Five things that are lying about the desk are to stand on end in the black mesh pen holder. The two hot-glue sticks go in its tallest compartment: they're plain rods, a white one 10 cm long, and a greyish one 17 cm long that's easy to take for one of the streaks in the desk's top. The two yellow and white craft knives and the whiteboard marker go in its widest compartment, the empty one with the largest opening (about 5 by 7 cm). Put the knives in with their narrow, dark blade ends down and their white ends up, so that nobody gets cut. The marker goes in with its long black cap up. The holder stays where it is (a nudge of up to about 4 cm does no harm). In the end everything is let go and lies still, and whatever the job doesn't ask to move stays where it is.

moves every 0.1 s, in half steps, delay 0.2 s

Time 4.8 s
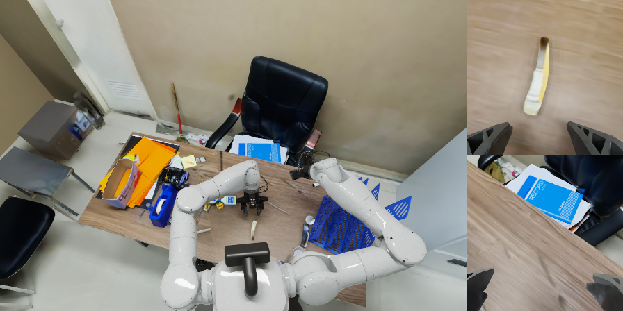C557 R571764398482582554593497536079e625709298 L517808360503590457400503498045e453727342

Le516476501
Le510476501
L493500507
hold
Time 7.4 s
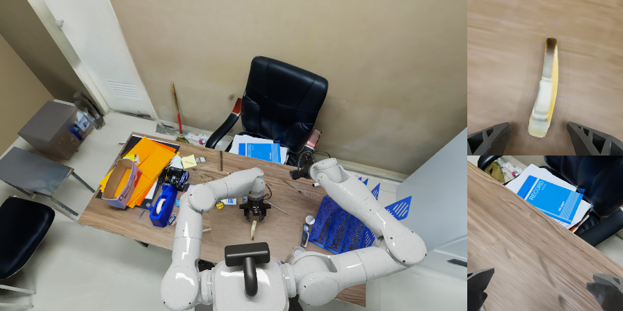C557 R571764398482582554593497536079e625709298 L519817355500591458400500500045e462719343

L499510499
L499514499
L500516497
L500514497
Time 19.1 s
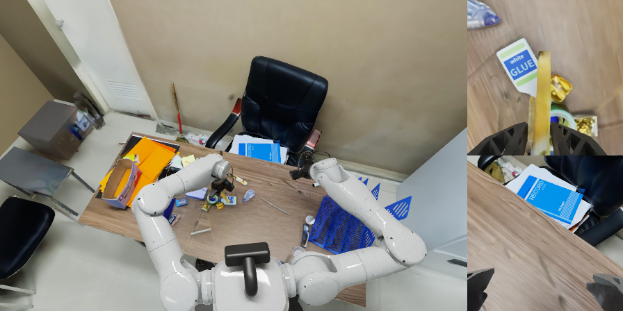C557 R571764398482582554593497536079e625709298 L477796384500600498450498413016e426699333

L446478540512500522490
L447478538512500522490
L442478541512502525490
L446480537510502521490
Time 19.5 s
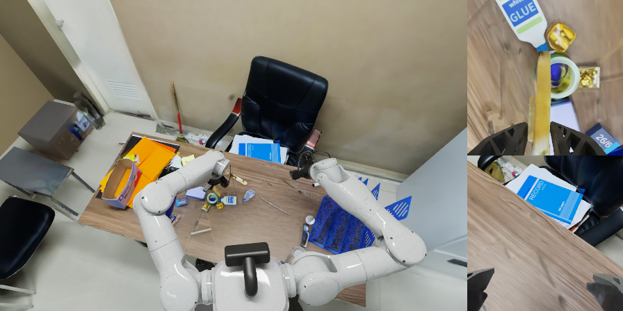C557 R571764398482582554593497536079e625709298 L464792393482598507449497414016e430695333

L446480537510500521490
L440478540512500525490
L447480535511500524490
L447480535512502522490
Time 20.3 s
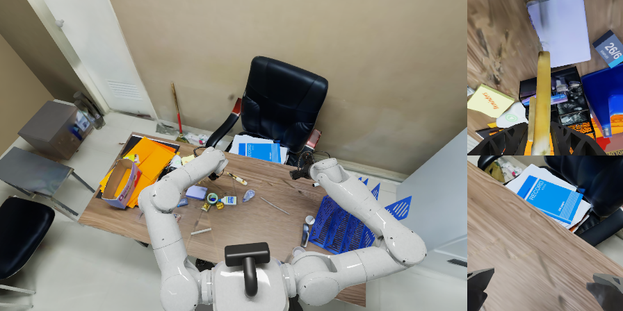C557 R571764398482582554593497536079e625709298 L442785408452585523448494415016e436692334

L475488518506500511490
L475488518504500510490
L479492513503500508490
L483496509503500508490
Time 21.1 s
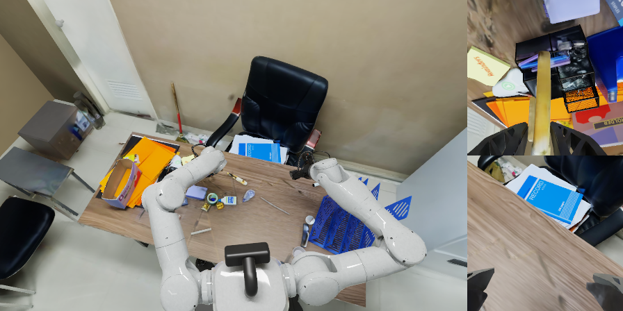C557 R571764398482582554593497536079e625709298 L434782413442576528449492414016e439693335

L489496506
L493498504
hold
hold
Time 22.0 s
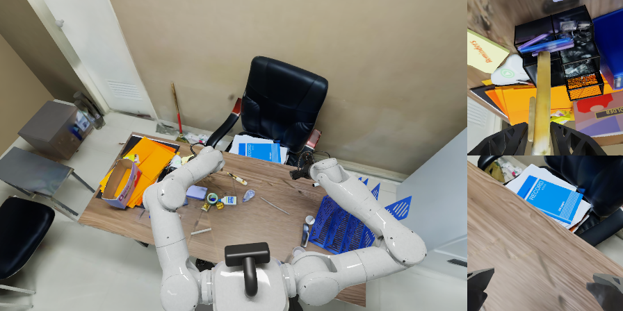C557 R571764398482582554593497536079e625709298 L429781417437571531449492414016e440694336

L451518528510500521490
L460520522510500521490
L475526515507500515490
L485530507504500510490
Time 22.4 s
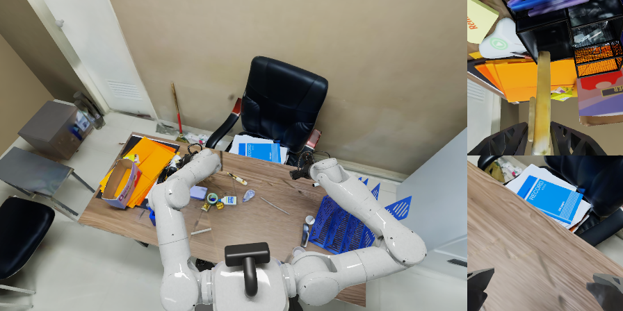C557 R571764398482582554593497536079e625709298 L419783423428558537450492414016e442700338

L494546503
L500556500
L501556499
L500532500
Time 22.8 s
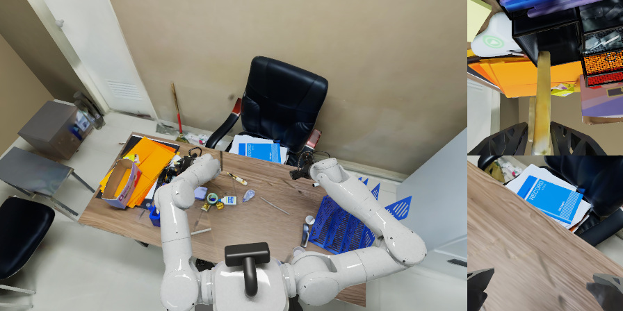C557 R571764398482582554593497536079e625709298 L416788425424553539450491414016e445706340

L499524499
L500524500
L500528500e496528502
L500524500e496526502
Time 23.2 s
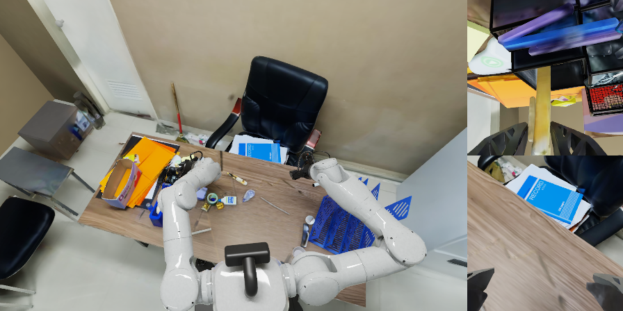C557 R571764398482582554593497536079e625709298 L416797425424553539450491414016e446712342

L503520497
L501516499
L501512501
L503514500
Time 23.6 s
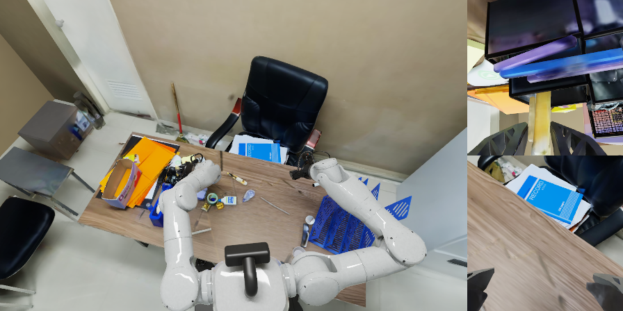C557 R571764398482582554593497536079e625709298 L415801425424552538450491414016e445717342

L504512501
L504510501
L503504500
hold
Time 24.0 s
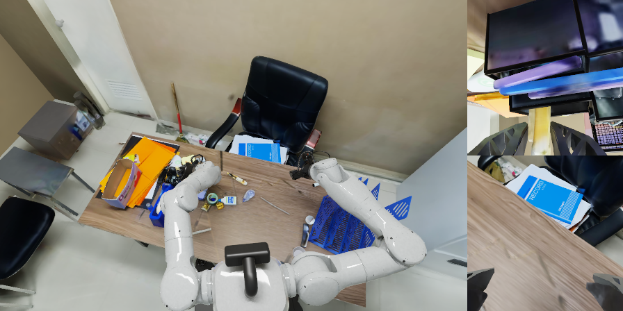C557 R571764398482582554593497536079e625709298 L415804425424552538450491414016e446719342

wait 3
L501500501500500500524
L501500501500500500524
L501500501500500500520
hold
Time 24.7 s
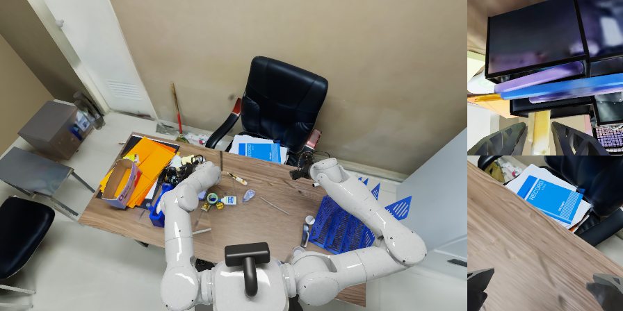C557 R571764398482582554593497536079e625709298 L416804425424552539450491414028e446719342

hold
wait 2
L506476497
L511452494
L530420492500500497500
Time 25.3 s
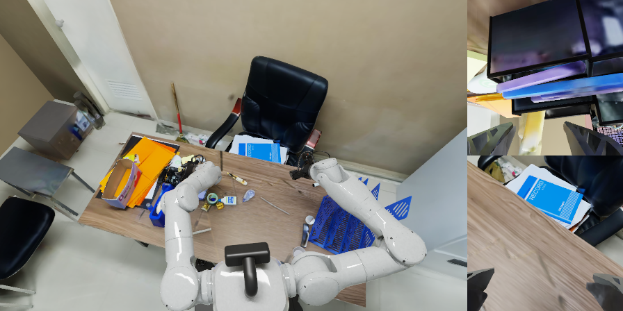C557 R571764398482582554593497536079e625709298 L416804425424552538450491414039e446718342

L545406488500498494500
L562430490501500490500
L569464491498502487500
L572484488495502487500
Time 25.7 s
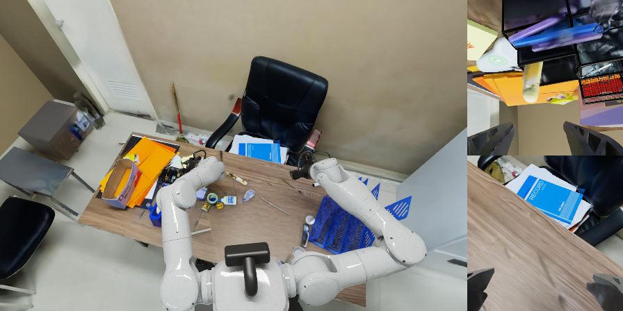C557 R571764398482582554593497536079e625709298 L423790422425555537450491414039e446707341

L573494492497500486500
L576504492497500486500
L576510492495500485500
L545508493498500490500
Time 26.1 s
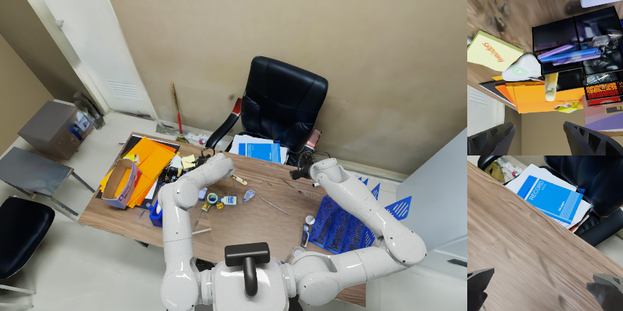C557 R571764398482582554593497536079e625709298 L437788420431562536449494414039e449703340

L544510495498500490500
L558514491495502487500
L575518491495502485500
L544510495497500492500
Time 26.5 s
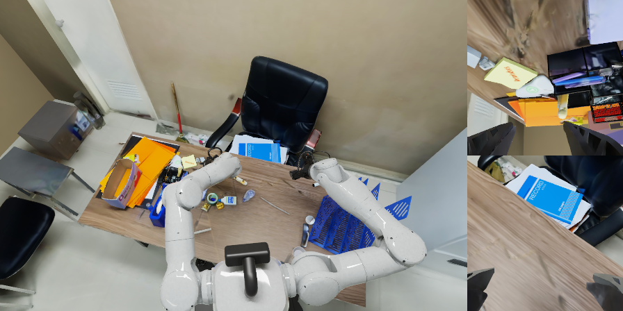C557 R571764398482582554593497536079e625709298 L448790419436568535449496414039e452703341

L544512492497500492500
L556516490497500486500
L575518488495500485500
L544510495498500490500
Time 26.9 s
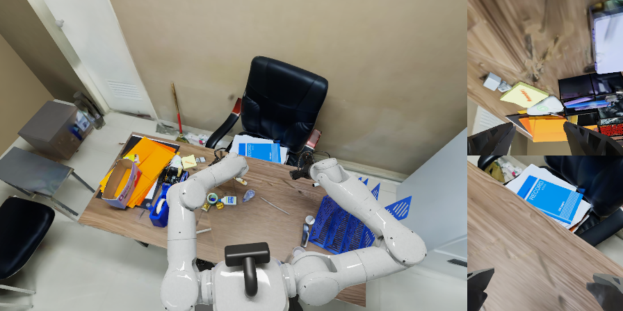C557 R571764398482582554593497536079e625709298 L459792417442574534448498415039e455705341

L545512493497500489500
L556514490495500487500
L575518488495502485500
L545512490497500492500
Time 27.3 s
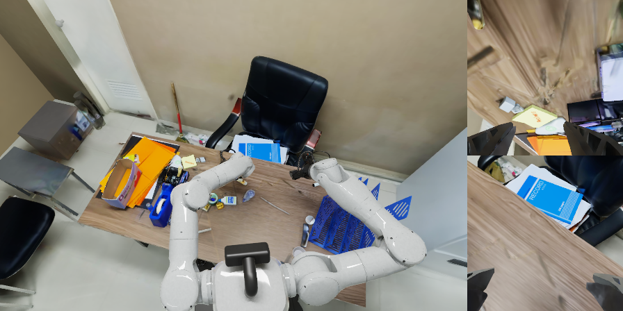C557 R571764398482582554593497536079e625709298 L470795416449579532447501415039e458707342

L544510492498500490500
L558512489497500486500e524504498
L575516485494502483500e530510498
L541508495497502492500
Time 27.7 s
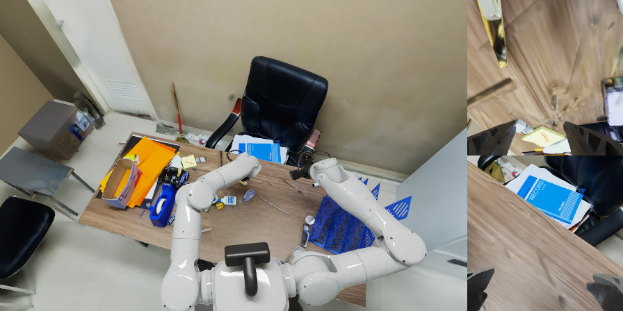C557 R571764398482582554593497536079e625709298 L482798414456584531447503415039e462709342

L542510493497500492500
L558514489497500489500
L569516485495500485500
L544510492497500489500
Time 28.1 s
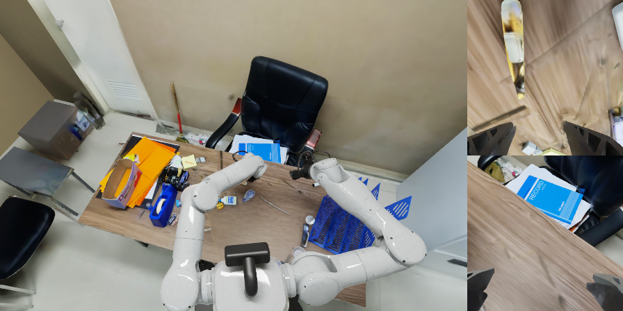C557 R571764398482582554593497536079e625709298 L492800412463588529446505416039e466711342

L535506492498500493500
L535506492498500493500
L535508492498500493500
L527506495498500493500
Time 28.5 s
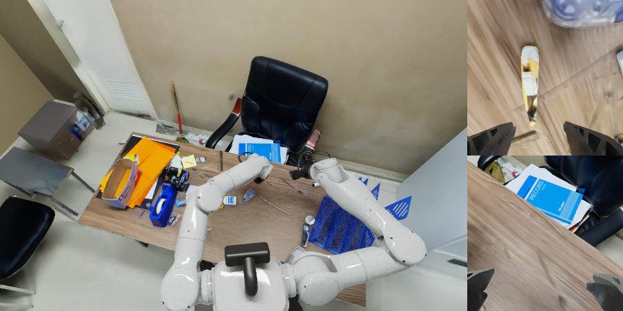C557 R571764398482582554593497536079e625709298 L502802410469591527446507416039e469713341

L522506494
L518504495
L515504495498500496500
L513502495
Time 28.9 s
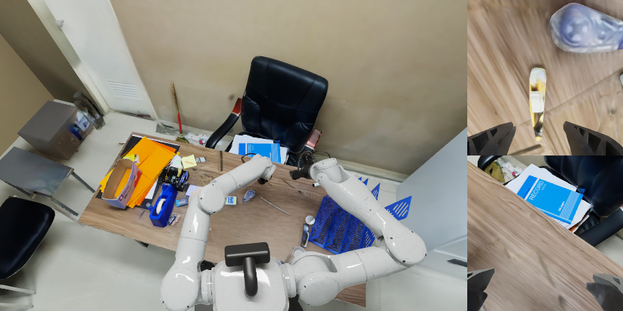C557 R571764398482582554593497536079e625709298 L507803409472592527446508416039e471714341

L511502497
L514504497497500497500
L511504497
L504500498
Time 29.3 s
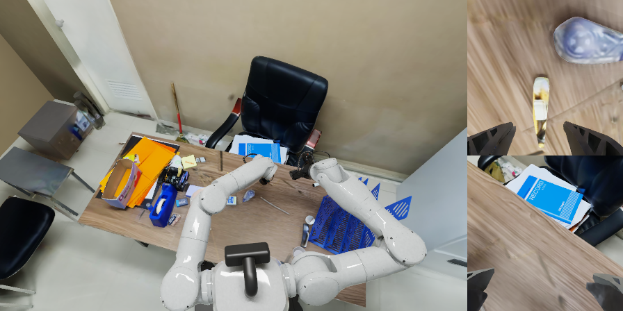C557 R571764398482582554593497536079e625709298 L510803408474593526446509416039e472715341

hold
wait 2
L489524506
L478546515
L478542512
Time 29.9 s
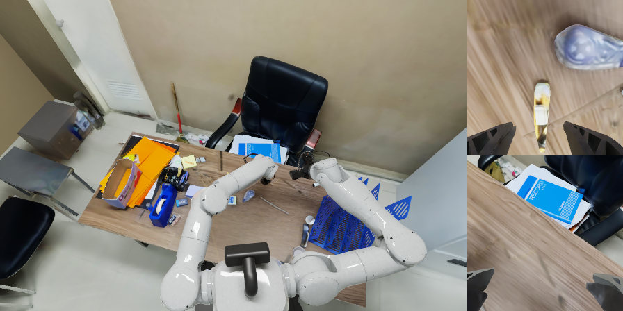C557 R571764398482582554593497536079e625709298 L511804408475594525446508416039e473716341

L483536509501500501500
L489536512
L487540507
L490530507
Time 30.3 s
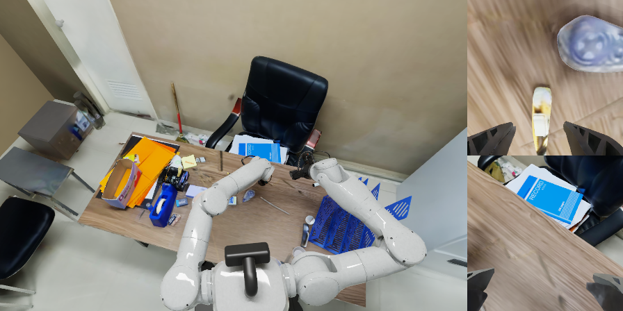C557 R571764398482582554593497536079e625709298 L508812410475593525446509416039e473721341

L492524506e496526499
L494520506e496524499
L500520497
L499510501
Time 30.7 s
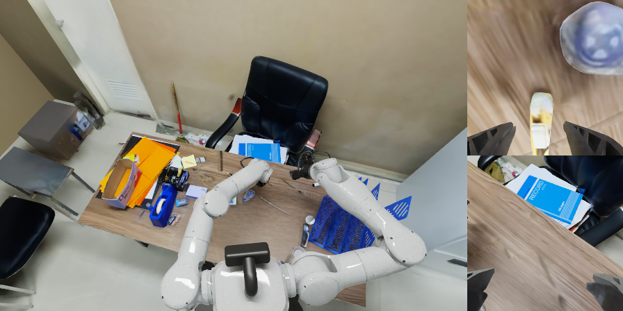C557 R571764398482582554593497536079e625709298 L507817412474593526446509416039e474726340

L500510503
L499512504
L497514503
L496514504
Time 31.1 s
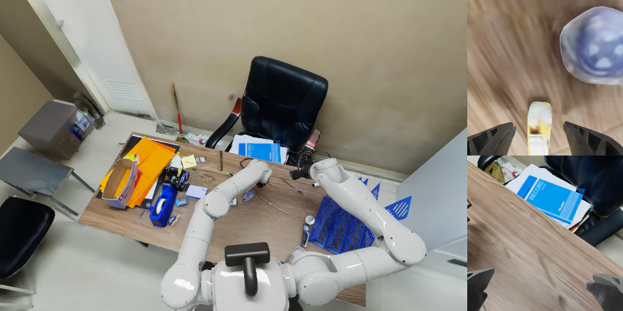C557 R571764398482582554593497536079e625709298 L507820412475593525446508416039e475729340

L494510503
L496504502
L497502503
L497500503
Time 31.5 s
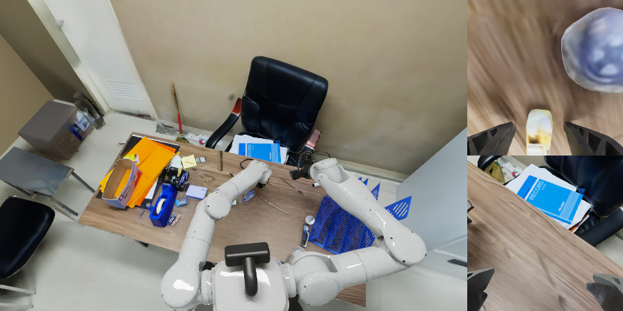C557 R571764398482582554593497536079e625709298 L507822412475594525446508416039e476731339

L496500502e492504500
Le490504502
L500504497
hold
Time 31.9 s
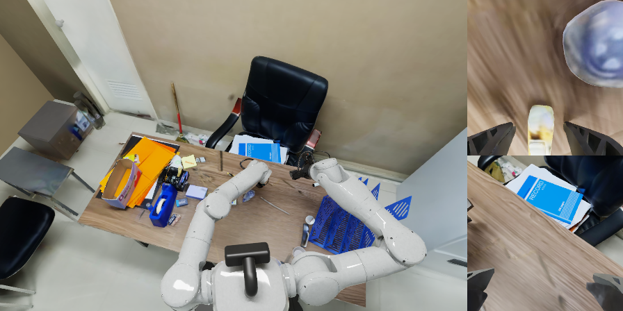C557 R571764398482582554593497536079e625709298 L506821413475593526446509416039e475731339

hold
hold
hold
L499500501500502500460
L499500501500502500460
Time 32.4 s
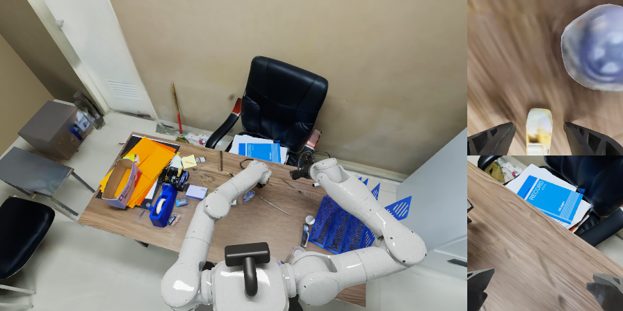C557 R571764398482582554593497536079e625709298 L506822412475593526446508416039e475731339

L500500500500500500474
L500500500500500500480
L500500500500500500480
L500500500500500500480
